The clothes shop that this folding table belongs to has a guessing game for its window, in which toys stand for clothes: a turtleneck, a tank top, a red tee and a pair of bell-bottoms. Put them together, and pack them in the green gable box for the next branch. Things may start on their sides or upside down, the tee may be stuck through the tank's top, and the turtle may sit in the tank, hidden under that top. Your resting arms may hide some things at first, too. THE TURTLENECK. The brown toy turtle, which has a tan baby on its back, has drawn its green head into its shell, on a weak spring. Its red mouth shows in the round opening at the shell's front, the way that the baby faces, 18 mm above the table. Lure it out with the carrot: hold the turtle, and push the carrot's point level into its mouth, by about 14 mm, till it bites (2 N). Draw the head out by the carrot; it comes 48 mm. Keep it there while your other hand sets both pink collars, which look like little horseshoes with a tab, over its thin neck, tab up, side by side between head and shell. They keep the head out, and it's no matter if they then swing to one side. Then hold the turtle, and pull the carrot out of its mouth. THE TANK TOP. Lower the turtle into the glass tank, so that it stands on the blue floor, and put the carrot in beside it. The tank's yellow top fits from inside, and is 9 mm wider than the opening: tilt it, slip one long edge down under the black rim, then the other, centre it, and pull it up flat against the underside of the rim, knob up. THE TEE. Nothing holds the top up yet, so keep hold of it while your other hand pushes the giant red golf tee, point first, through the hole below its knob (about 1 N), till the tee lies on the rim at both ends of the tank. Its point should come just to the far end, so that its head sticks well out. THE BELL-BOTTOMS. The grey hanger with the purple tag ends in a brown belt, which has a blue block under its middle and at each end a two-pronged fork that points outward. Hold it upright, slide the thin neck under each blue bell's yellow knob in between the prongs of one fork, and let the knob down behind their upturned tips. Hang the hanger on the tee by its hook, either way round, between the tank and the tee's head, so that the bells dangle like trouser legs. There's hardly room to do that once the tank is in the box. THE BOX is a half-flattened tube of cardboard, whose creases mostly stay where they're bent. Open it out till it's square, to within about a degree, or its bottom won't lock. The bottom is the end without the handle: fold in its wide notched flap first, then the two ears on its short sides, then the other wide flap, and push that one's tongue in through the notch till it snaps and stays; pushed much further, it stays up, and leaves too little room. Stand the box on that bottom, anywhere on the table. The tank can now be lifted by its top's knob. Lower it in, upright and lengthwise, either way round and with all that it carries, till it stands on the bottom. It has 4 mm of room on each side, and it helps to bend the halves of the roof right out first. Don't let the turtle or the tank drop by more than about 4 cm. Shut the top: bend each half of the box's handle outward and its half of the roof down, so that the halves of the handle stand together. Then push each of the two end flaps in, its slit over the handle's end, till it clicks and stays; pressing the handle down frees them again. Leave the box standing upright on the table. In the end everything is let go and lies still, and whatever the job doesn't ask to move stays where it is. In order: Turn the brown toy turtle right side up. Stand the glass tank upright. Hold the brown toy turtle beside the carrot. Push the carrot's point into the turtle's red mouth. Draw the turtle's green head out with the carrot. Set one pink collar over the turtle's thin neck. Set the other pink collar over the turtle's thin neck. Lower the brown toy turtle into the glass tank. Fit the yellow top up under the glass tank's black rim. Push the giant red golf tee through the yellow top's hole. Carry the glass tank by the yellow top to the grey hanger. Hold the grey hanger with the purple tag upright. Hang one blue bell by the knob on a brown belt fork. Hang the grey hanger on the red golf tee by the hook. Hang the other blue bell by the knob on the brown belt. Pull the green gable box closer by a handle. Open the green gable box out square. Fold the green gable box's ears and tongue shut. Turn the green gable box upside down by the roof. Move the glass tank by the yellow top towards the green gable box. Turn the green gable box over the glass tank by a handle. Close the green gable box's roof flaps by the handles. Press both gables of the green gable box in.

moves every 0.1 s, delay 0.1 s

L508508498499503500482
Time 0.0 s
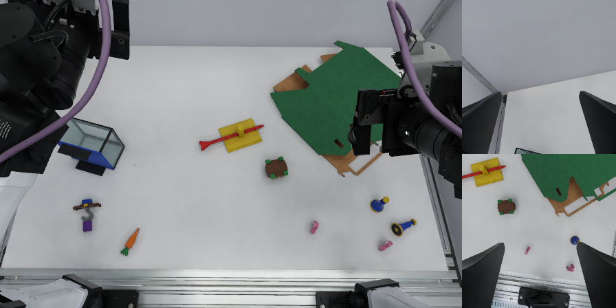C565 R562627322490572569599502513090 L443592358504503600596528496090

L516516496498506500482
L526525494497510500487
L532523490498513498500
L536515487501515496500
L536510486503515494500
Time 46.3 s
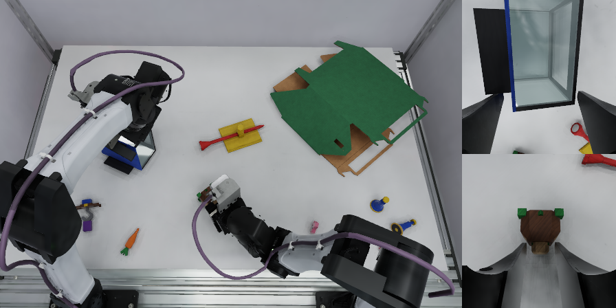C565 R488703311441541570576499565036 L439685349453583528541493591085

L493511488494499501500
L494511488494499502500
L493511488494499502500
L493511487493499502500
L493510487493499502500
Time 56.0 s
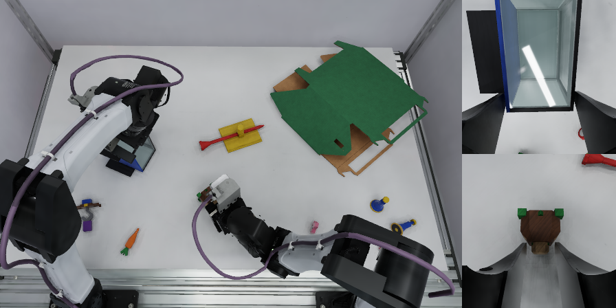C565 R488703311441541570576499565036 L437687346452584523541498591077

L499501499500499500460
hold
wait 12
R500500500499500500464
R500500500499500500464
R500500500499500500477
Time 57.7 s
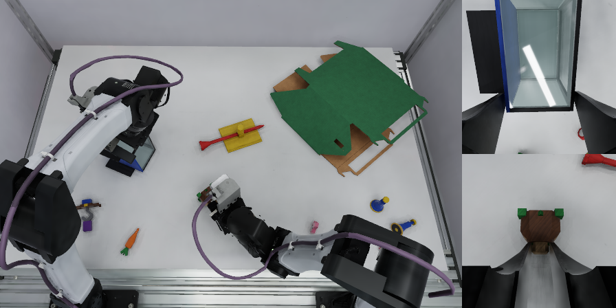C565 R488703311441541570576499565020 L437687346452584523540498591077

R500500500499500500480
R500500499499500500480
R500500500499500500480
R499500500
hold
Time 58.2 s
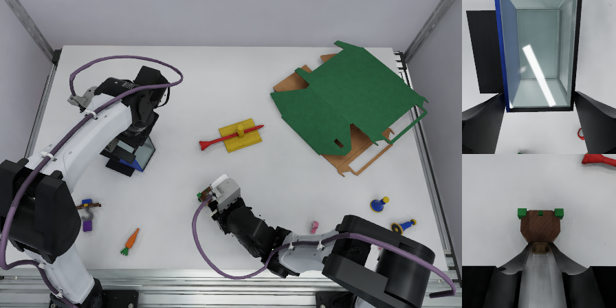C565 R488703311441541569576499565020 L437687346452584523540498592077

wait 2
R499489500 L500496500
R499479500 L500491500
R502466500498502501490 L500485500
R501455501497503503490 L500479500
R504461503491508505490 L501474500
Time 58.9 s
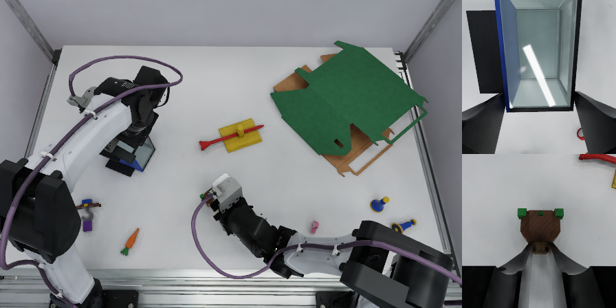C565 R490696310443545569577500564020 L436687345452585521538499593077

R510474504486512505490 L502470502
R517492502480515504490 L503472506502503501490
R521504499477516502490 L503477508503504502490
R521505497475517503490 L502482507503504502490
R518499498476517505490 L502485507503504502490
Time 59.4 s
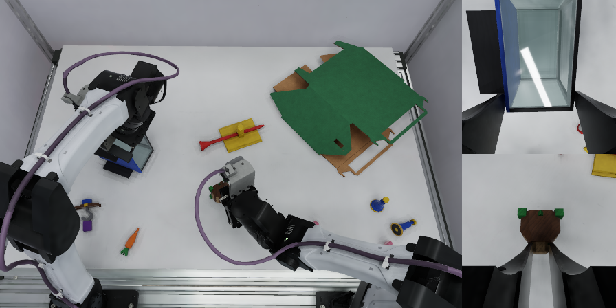C565 R498694310453558567586512550020 L436683344452586519537500593077

R517495499477517506490 L503485508503504502490
R517494498478517506490 L503485508503504502490
R517495497477517506490 L503485508503504502490
R517496496477517506490 L503485509504504502490
R517496496477517505490 L503485509504504501490
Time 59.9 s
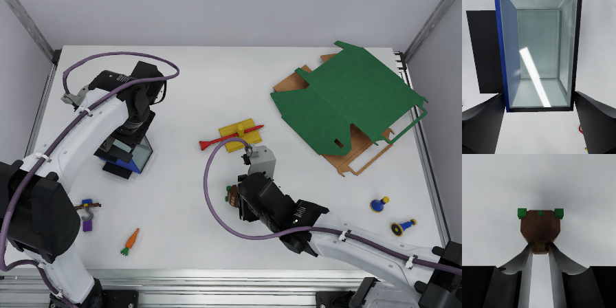C565 R507694310465575557594525524020 L436683344452586519537501593077

R516496496477517505490 L503485510504504501490
R516496495477516505490 L503485510504504501490
R516497495477516505490 L503485510504504502490
R517498495476516505490 L503485510504504502490
R517500494476515505490 L503485510504504502490
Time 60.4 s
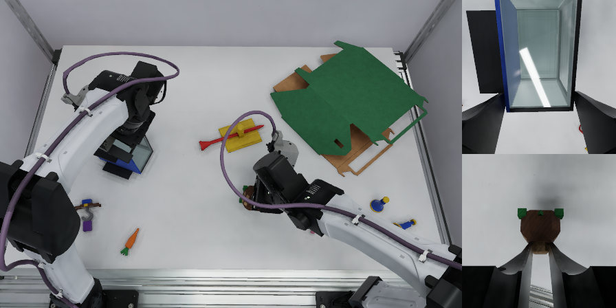C565 R515693310473587541595532495020 L436683344452586519537501593077

R517501493475515504490 L503484510504504502490
R516504492474515503490 L503485510504504502490
R516505491473515503490 L502486509504503502490
R517505491473515503490 L501489507503503502490
R518504490473515504490 L501489507503503502490
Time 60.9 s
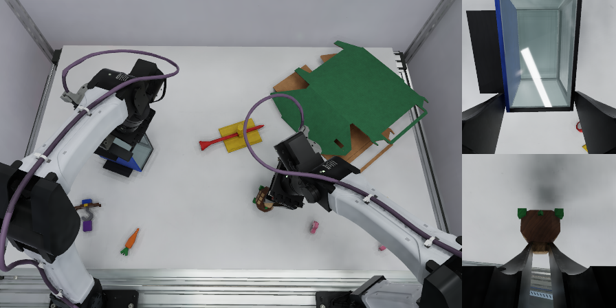C565 R525693310477595521588530464020 L437682345452586520537499593077

R517504490472514504490 L501489506503503502490
R517503489472514504490 L502489506503503502490
R516503488472514504490 L502489506503504502490
R516502487471514504490 L501489506503504502490
R516501486471515504490 L501489507503503502490
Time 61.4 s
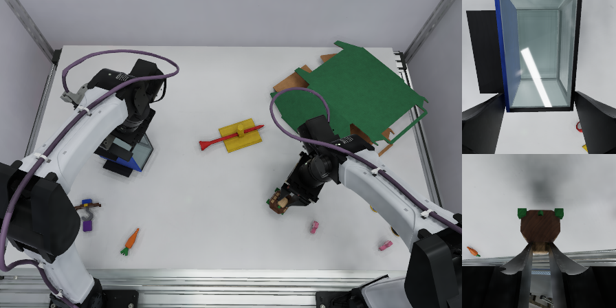C565 R533694310476597502579521442020 L437682345452586520537499593077

R516501486470515504490 L501489507503503502490
R516500485471514505490 L502489506503503502490
R511507484474511505490 L502489506503503502490
R506512483478508504490 L502489506503503502490
R499511484483504504490 L501489506503503502490
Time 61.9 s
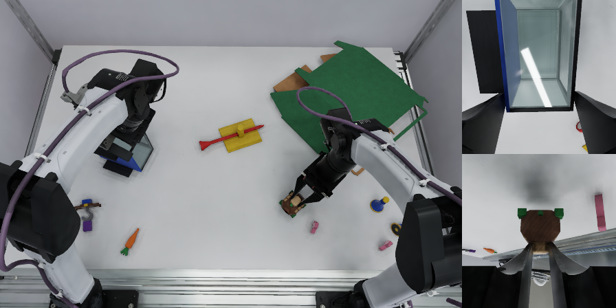C565 R540696311472595484566507426020 L437682345452586520537499593077

R496511485487502503490 L501489507503503502490
R496511486489502503490 L500490506503503502490
R496513486490502502490 L500491506502503502490
R497514486490501502490 L500491505502503502490
R497516485490501502490 L500491505502503502490
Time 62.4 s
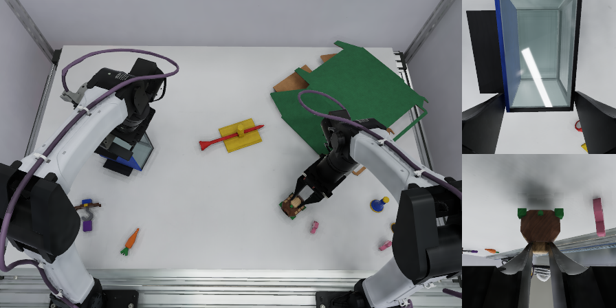C565 R540698311471594482566506425020 L437682345453586520537499593077

R497517485490501502490 L500492505502503502490
R497517484490501502490 L500492505502503502490
R497515484490501502490 L500492505502503502490
R497512484490501502490 L500492505502503502490
R497509485490501502490 L500492505502503502490
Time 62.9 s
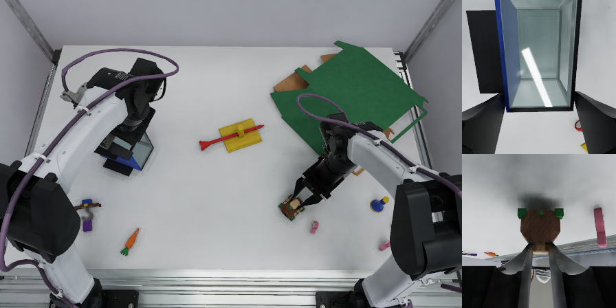C565 R540701311471594482566506425020 L437681345453586520537499593077

R497508484490501502490 L499492505502502502490
R497508484490501502490 L499494504502502502490
R497507484490501502490 L498496502
R497507483490501502490 L498498501
R497507483490501502490 L498498501
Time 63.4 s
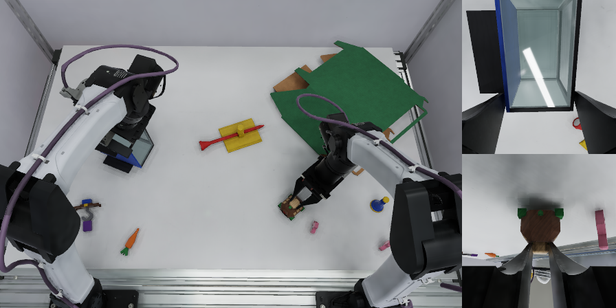C565 R540702311471594482566506425020 L437680346453585522539498592077

R497507483490501502490 L498498501
R497507483489501502490 L498498501
R497507483489501502490 L498498501
R497507483489501502490 L498499501
R497507483490501502490
R497506483490501502490
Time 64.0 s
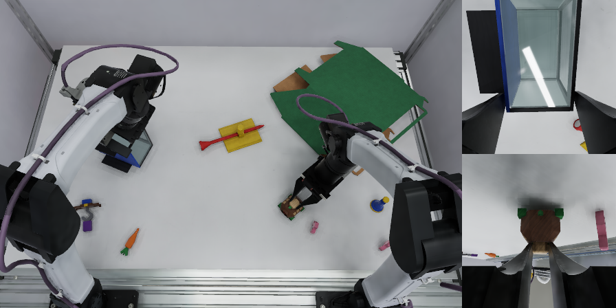C565 R540702311470594482566506425020 L436680346452585522539498592077

R498505484491501502490
R499504485491501501490
R499504485492501501490
R499504486492501501490
R499504486492501501490
R499504486492501501490
R499504486492501501490
R499504486492501501490
R499504486492501501490
R499504486492501501490
R500504487492501500490
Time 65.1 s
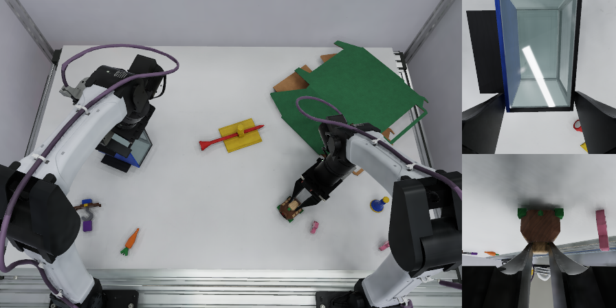C565 R539702310468593479565505424020 L436680346452584523540498592077

R500503489494500499490
R501502492496500499490
R502501494497499499490
R502502494
R502501495
R502501495
R502501495
R502501495
R502501495
R502501495
R502501495
R502501496
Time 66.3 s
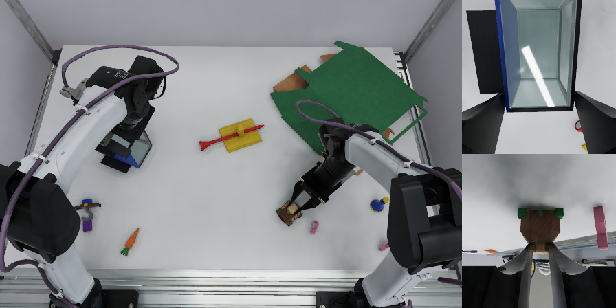C565 R539703308467591475564502423020 L436680346451585522540499592077

R502501497
R502501498
hold
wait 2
L504498498501502497490
L508497497502504494490
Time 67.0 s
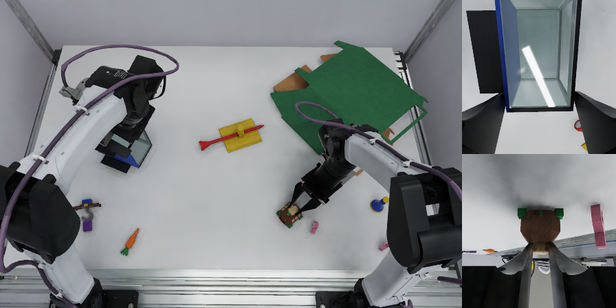C565 R539703307468591474564501423020 L436680346451584523540498592077

L516494494504509489490
L525492493505512483490
L533491493506516478490
L538491495507518476490
L541493497508519474490
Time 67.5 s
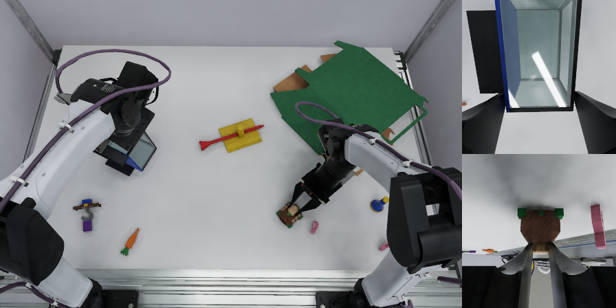C565 R539703307468591474565501424020 L440676340468588534550486585077

L543493498508519473490
L545492499508520472490
L546489501509520472490
L546486503510520471490
L547484503511521470490
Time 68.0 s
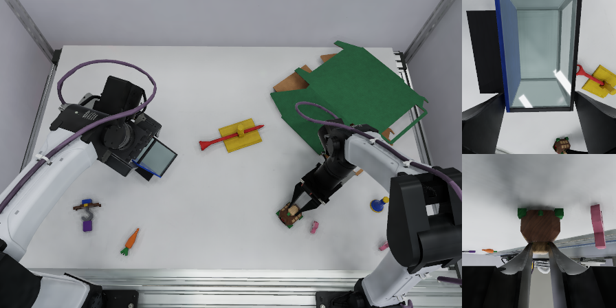C565 R539703307468591474565501424020 L450675334496590543561468573077

L548482503511521469490
L548480504512521469490
L547477504512521469490
L548475504513522468490
L548472504514522467490
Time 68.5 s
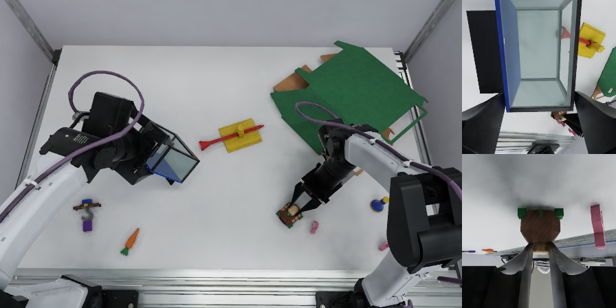C565 R539703307468591474565501424020 L460674330525585546562449559077

L549470503514523467490
L549467502515523466490
L549464501515524466490
L548461500516524465490
L547459498516525465490
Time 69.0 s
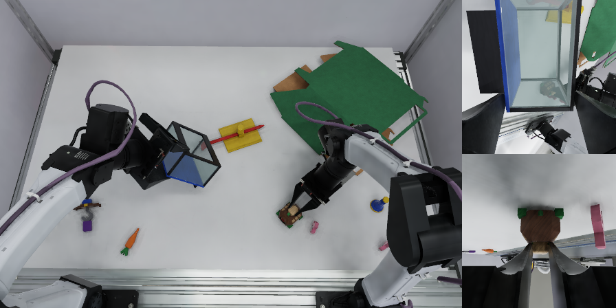C565 R539703307468591474565501424020 L470673327553572545556430545077

L546459497517525464490
L546459496517526464490
L545464495516527464490
L543469494516528465490
L541481494515530466490
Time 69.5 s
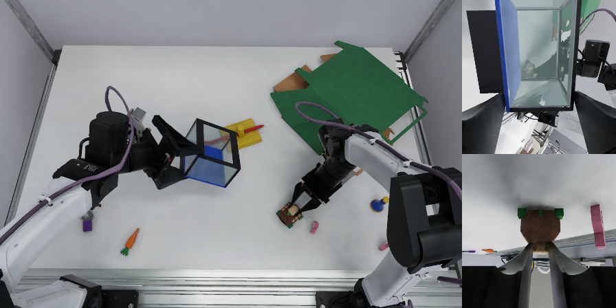C565 R539703307468591474565501424020 L479671326575551542543414529077

L539490491514532467490
L537494489514533468490
L533495487516534468490
L529495485517533469490
L523494484518532471490
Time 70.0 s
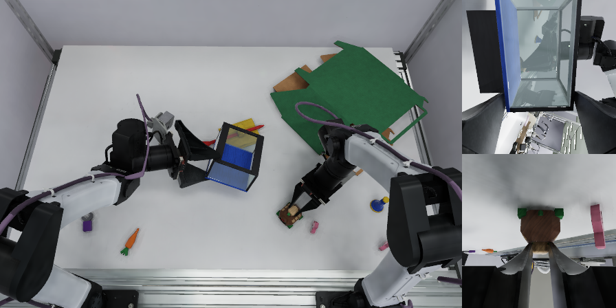C565 R539703307468591474565501424020 L491683328593527525523404518077

L516489482517528476490
L510487481516523481490
L506484483516519484490
L504486486515517487490
L502493486512516490490
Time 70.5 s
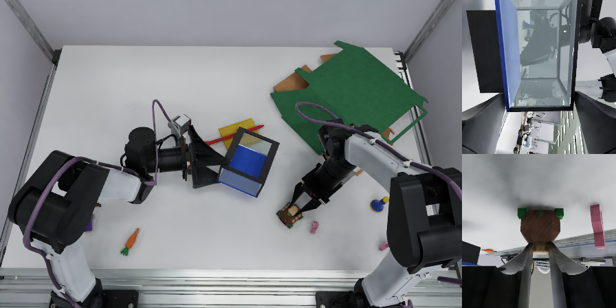C565 R539703307468591474565501424020 L495685327598513517512401509077

L501496487509515492490
L501496488509514492490
L501497489509513493490
L501498489508512493490
L501498489508512494490
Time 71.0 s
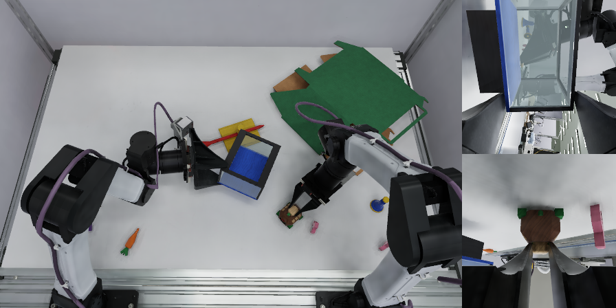C565 R539703307468591474565501424020 L495688326598511515510401508077

L501496489508512494490
L501494489508512494490
L501492489508512494490
L501492489508512494490
L501493489507512494490
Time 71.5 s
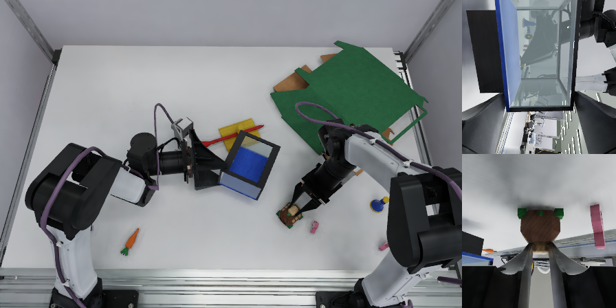C565 R539703307468591474565501424020 L495689326598511515510401507077

L501493489507512494490
L501493489507512495490
L501493489507512495490
L501492489507512495490
L501492489507512495490
L501492489507512495490
L501492489507512495490
L501492489507512495490
